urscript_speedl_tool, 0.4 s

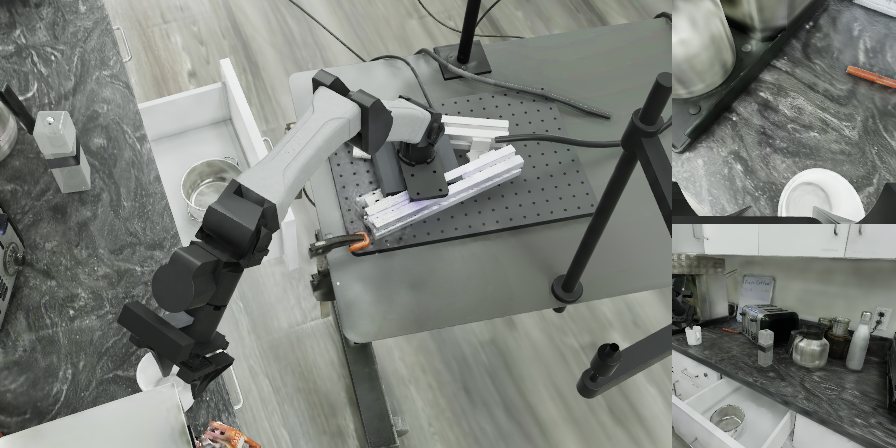R -202 1048 429, -42 69 -58, -81 0 59, 51. Camera 1334, 0 84 54, 100 0 0

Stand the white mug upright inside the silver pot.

speedl(in_tool([-0.023, -0.001, 0.025, 0.00, -0.03, 0.00]), a=5)
rq_move(84)
